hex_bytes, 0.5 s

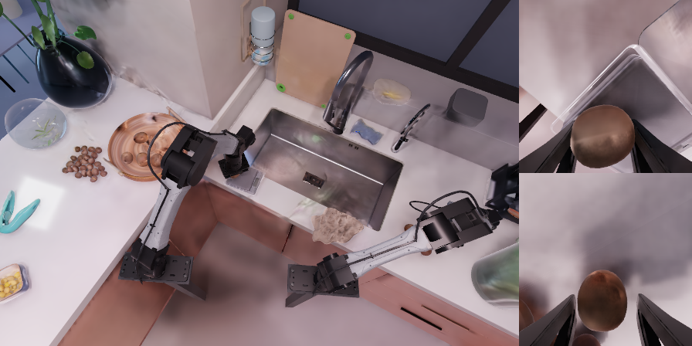R 671 1065 301, 8 99 13, 92 -2 -40, 55. L -77 1052 542, -4 100 7, 92 1 39, 46. Camera 1094, 2 89 46, 100 -2 0

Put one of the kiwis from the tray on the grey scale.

7F57FD8018008008007468017F28068008008008CF
